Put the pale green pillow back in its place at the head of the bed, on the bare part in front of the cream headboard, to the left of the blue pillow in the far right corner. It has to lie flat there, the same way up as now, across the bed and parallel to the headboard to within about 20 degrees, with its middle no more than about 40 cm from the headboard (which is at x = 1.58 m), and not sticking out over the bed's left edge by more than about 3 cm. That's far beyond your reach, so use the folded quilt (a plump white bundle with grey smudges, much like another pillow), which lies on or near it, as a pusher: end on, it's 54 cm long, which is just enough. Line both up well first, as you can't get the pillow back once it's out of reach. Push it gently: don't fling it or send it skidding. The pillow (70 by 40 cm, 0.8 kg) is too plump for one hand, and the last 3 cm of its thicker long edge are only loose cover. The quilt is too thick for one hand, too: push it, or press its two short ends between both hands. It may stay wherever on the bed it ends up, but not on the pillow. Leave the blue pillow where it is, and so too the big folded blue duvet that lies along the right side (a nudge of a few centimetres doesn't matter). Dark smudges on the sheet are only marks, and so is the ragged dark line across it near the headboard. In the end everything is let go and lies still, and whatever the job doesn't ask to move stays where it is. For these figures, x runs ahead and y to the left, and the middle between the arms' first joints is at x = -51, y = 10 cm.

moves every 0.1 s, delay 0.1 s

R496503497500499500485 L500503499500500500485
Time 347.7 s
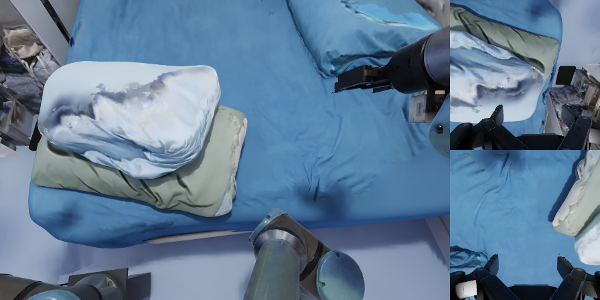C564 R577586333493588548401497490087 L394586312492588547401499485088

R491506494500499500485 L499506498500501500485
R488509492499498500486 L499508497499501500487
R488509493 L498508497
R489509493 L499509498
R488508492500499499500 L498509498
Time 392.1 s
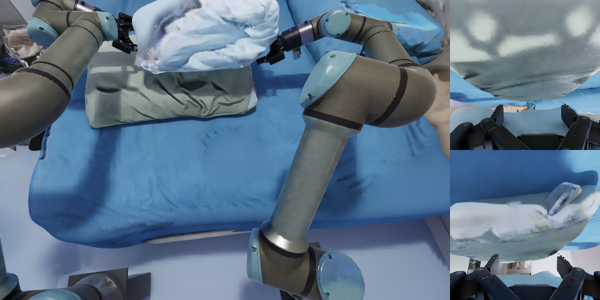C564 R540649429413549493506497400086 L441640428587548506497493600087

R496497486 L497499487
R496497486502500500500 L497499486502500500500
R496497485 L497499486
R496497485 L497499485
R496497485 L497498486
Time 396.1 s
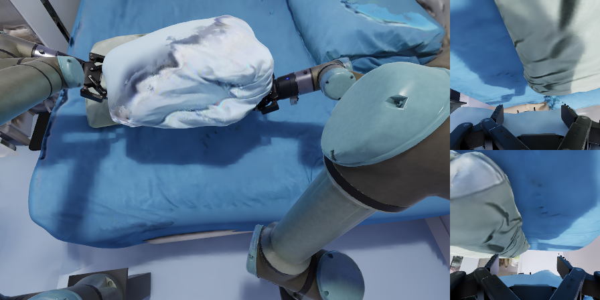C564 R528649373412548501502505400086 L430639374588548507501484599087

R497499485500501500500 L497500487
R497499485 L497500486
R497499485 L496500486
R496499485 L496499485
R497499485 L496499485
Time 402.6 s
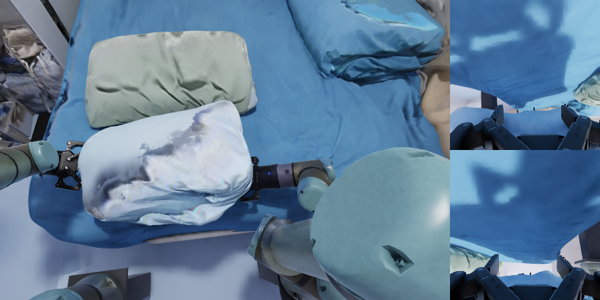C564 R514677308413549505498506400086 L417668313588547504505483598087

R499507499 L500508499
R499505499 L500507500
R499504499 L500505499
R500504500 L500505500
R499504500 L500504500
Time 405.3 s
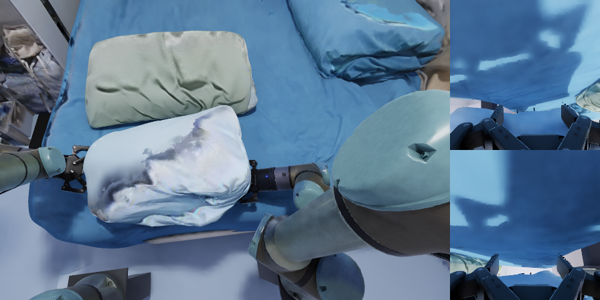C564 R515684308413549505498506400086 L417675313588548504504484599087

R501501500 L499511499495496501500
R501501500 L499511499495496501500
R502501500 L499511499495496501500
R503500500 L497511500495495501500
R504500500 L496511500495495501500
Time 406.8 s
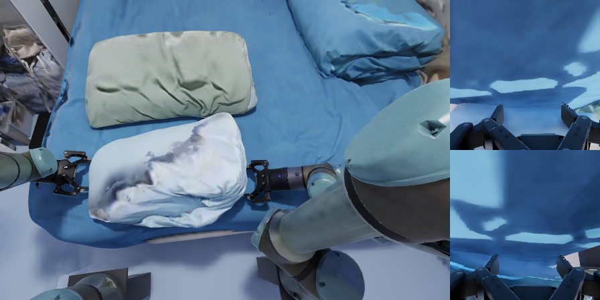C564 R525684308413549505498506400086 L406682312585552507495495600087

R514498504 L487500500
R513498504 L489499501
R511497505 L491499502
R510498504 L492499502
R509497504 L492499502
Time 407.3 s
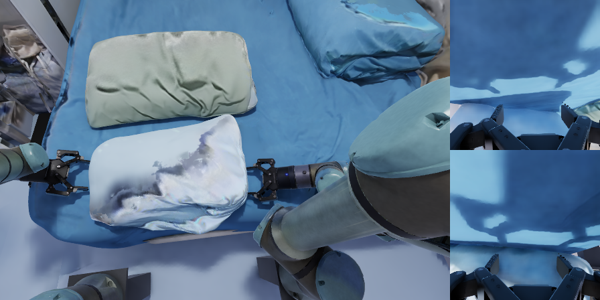C564 R531684310413549505498506400086 L401681312585552507495495600087

R506498502 L494500501
R505498502 L495500501
R505499503 L496500501
R507498504 L495499501
R506498503 L495499501
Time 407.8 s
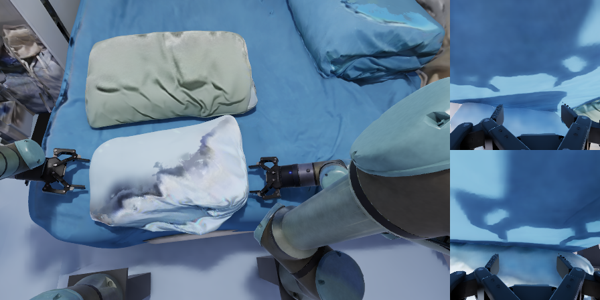C564 R534683311413549505498506400086 L399680313585552507495495600087

R505498502 L495499501
R504498502 L496499501
R504499502 L496500500
R504499502 L497500500
R504499502 L497500501
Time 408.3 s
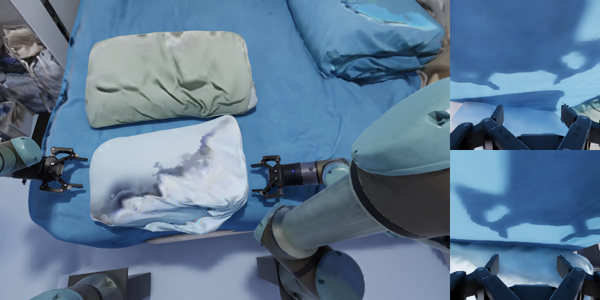C564 R536682312413549505498506400086 L398680314585552507495495600087

R504499502 L497500501
R503499502 L497500501
R503499502 L497501500
R503499501 L498501500
R503499501 L497501500
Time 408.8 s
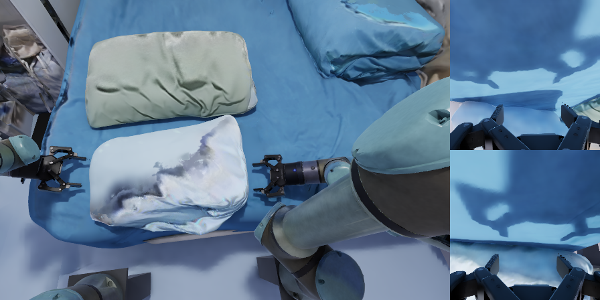C564 R537682313413549505498506400086 L397679314585552507495495600087

R503499501 L497500500
R503499502 L497500500
R503499502 L498500500
R503499502 L497500500
R503499501 L497500500
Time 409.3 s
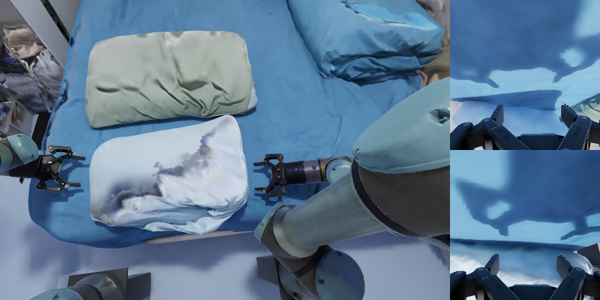C564 R538681313413549505498506400086 L396679315585552507495495600087

R503499501 L497500500
R502500501
hold
hold
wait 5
R503499506499502499480 L501500505499497501481
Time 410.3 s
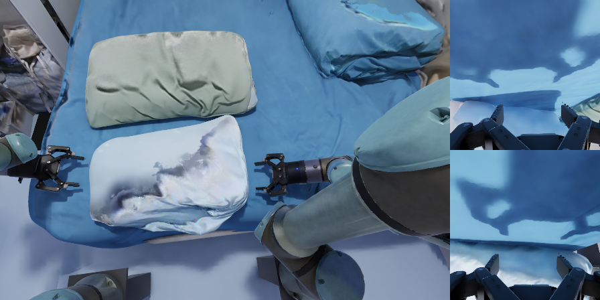C564 R539681313413549505498506400086 L395679315585552507495496600087

R505498511498504497480 L501499509498494502481
R507498515498506496481 L502498512497492503483
R506498515498506496500 L501497512497492503500
R506498513498505496500 L502498510498493503500
R504498514498505496479 L502498510498494503481
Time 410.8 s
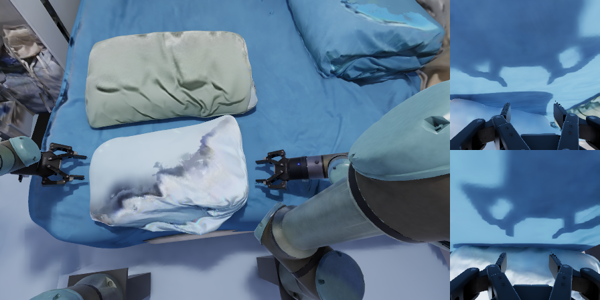C564 R541681318416553510491503400066 L395678319582555513485499599068

R503498515498505496479 L502498510498494503481
R502498517498506496480 L501497512497493503482
R503497516498506496500 L501498511498492504500
R502498514498505496500 L501498510498493503500
R501498514498505497479 L502498510498494503480
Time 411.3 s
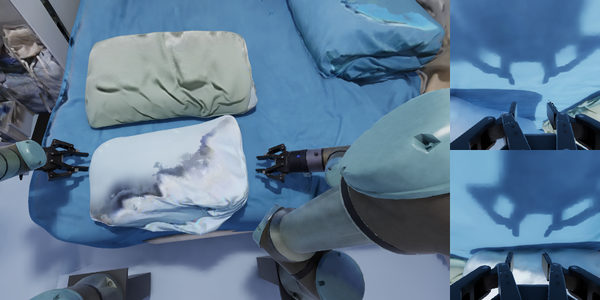C564 R543680325420559515482501402046 L396678324578560520474501597049

R500498516498505496479 L502497511498494503480
R500497517498506496480 L502498512498493504482
R500497516498505496500 L501498511497492503500
R500498514499505497500 L501498510497493503500
R499498515499505497480 L501498510498493503481
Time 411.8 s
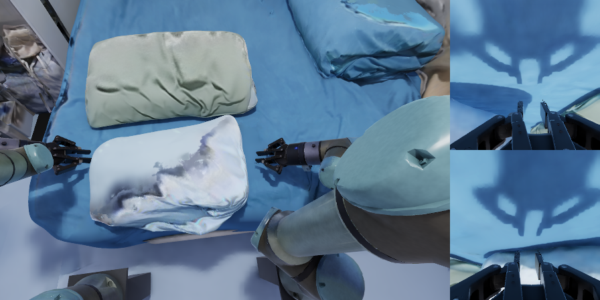C564 R544679332425564519474499403025 L396677329572565526464503593029

R498498515498505496480 L502498511498494503481
R497498516497505496481 L502498511498493503482
R498498516498505496500 L502497511497493503500
R498499514498505497500 L501497510498493503500
R497498514498505497495 L501498510498493503490
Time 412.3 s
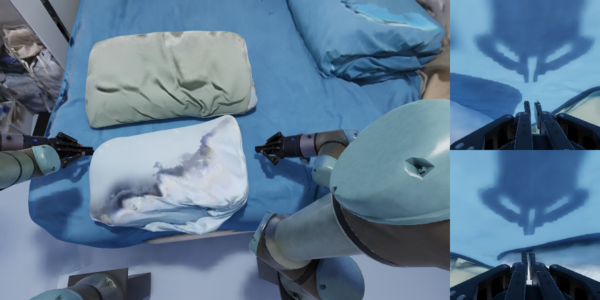C564 R543678340431569523466498406005 L397676334566569531454505588010

R497498514498505496495 L501498510498493503490
R497498516498505496495 L502498511497493504491
R497498515498505496500 L502497511497493504500
R497499514498504497500 L502498510498494503500
R497498513498504497500 L502498510498493502500
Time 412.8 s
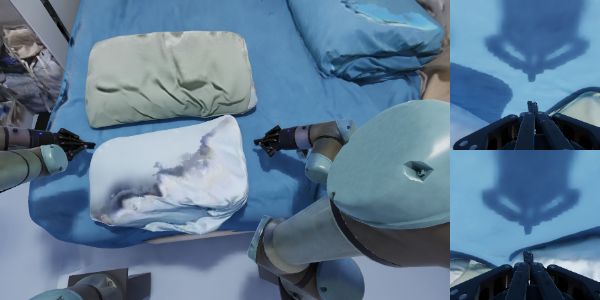C564 R542677347437573526458497409000 L397676339558574535444505583000

R498499515498504497500 L502498510498493503500
R497498516498505496500 L502499511497492504500
R497499516498505496500 L502498511498493504500
R497498513498505497500 L502498510498494503500
R497498513498505497500 L502497509498494502500
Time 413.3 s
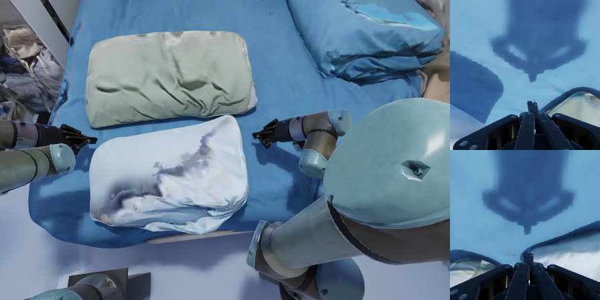C564 R541676354444577529451497413000 L398675344550578538434505575000

R497498514498505496500 L502498510498493503500
R497498516498505496500 L503497512498492503500
R497498516498505496500 L503498512498492504500
R497499513499504497500 L502498509498494503500
R497499512499504497500 L502498509498494503500
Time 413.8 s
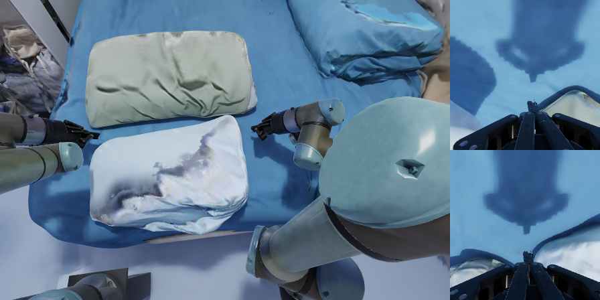C564 R541675360451581530444497417000 L399675348541582540426505567000

R497499511498504497500 L503497509498494502500
R497498512498504497500 L503498509498494503500
R497499511498503497500 L503497509499495503500
R498499510499503498500 L502498508499495502500
R498499509499503498500 L502498507499495502500
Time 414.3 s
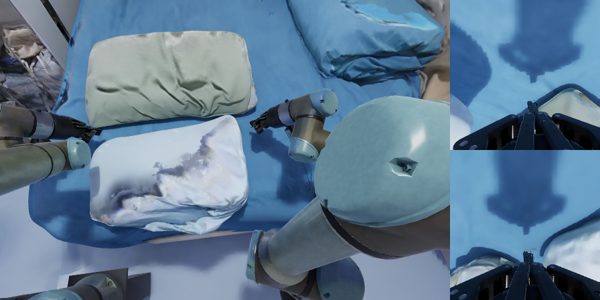C564 R540675366456584531439498421000 L399675352534585541420503560000

R498499507499503498500 L502498506499496501500
R498499507 L502498505499497502500
R498499506499502499500 L502498505
R499500506499502499500 L502499504499497502500
R498500505 L502499504500497501500
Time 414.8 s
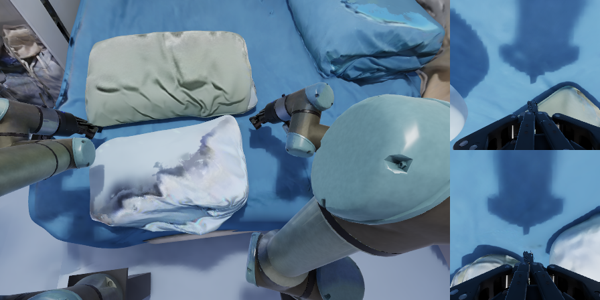C564 R539674369460586532436498423000 L400674355530586541417502556000

R499500505499501498500 L502499504499497501500
R498499504499502499500 L502499503
R498500504 L502499503499498501500
R498500503500501499500 L501499502
R499500503 L501499503500498501500
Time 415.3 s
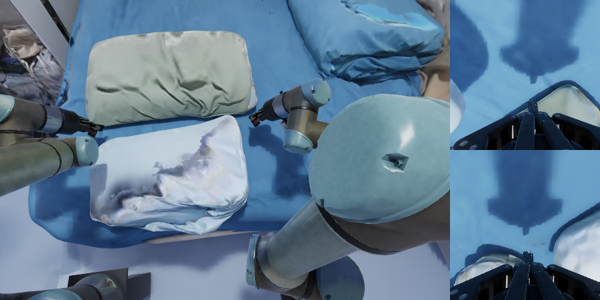C564 R539674371462587532434498425000 L401674356527587541415502552000

R499499503500501499500 L501499503
R499499503 L502499503500498501500
R499500502499501499500 L501499502
R499500502 L502499502
R499500502 L501499501499499500500
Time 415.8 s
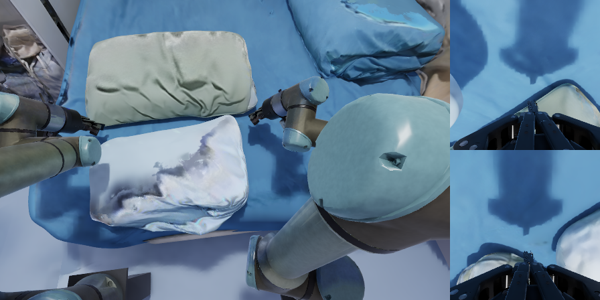C564 R539674373464587532433499426000 L401674357525588541414501550000

R498500502500501500500 L501499502
R498500502 L501499502499498501500
R498500503500501499500 L501498502
R499500503 L502499502
R499500502499501499500 L501499502500499500500
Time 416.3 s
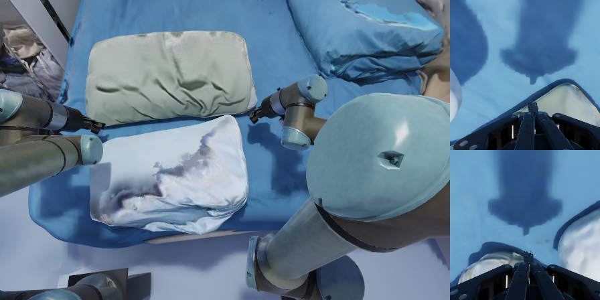C564 R538674374465588532432500427000 L401674358523588541413500549000

R499500501 L501499502
hold
hold
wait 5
R497501505 L502500506
R494501510 L503501511
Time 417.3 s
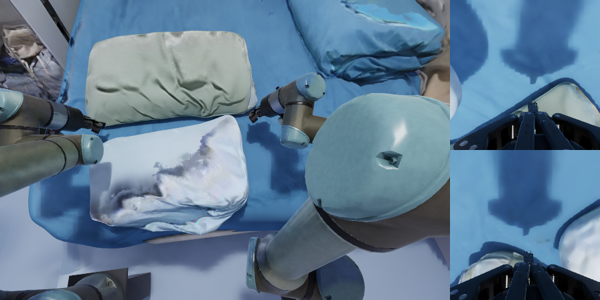C564 R538674375466588532431499427000 L402674358523588541412500548000

R491502514 L504502516
R491502514 L504503515
R491502514 L504502515
R491501514 L504502515
R491501514 L504502515
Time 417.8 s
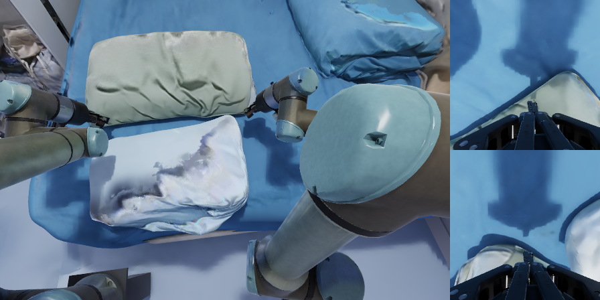C564 R534675380465588532431499427000 L403675365523588541412500548000

R493501511 L504502512
R493501511 L503501512
R493500512 L503501513
R494500510 L502501511
R496500507 L502501508
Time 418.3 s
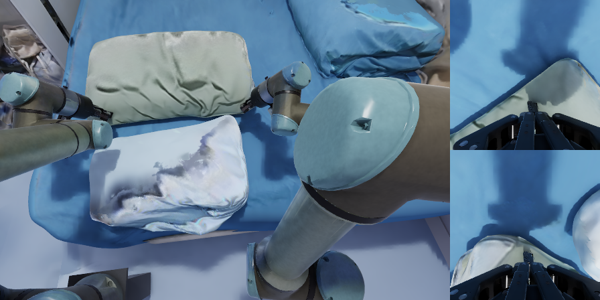C564 R531675386466588532431499427000 L405675371523588541412500548000

R496500506 L502500507
R496500508 L502500508
R498500508 L500501509
R499500511 L498501511
R499500513 L498501514
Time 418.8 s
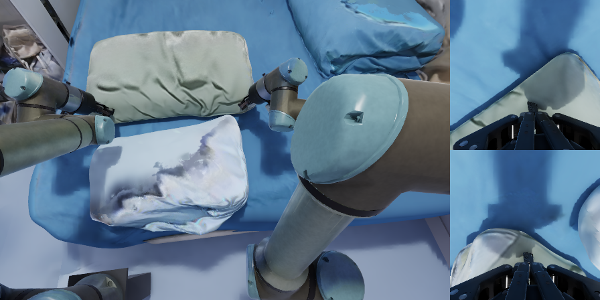C564 R529675389466588532431499427000 L406675375523588541412500548000

R498500515 L497501515
R498500510 L498501511
R498500510500501500500 L497501511500498500500
R498501511501502500500 L498501512
R498500515501503501500 L497501516501497500500
